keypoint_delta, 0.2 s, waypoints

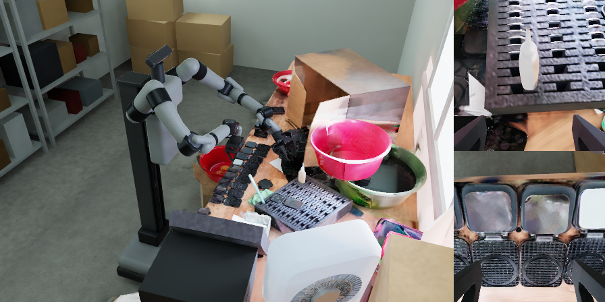R 39 1168 1661, 0 100 0, 35 0 94, 62. L 305 1100 1564, 49 64 -59, -77 0 -64, 59. Camera 1272, 0 56 83, 100 0 0

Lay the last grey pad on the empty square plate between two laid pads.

done
